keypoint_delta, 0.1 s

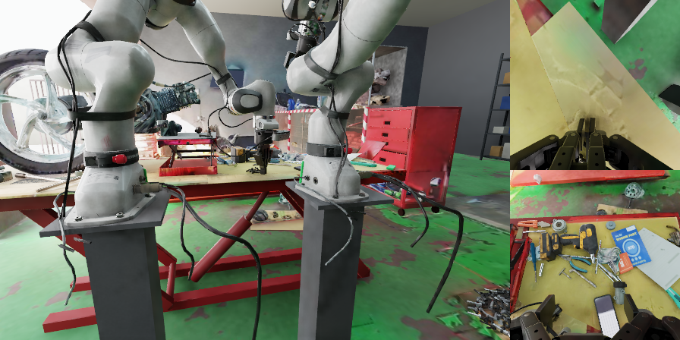R 190 -150 1108, -12 89 44, 98 2 22, 90. L 35 226 986, 0 100 0, -49 0 -87, 10. Camera 233, 0 22 98, 100 0 0

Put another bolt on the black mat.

L499498499505500508495500491
